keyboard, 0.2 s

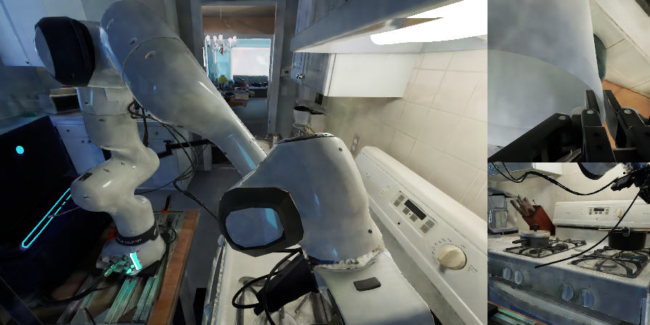R 182 369 67, 32 84 -45, 75 7 66, 7. Camera 582, 0 46 89, 100 0 0

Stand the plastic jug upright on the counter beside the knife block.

> a1 r7 w1 x7
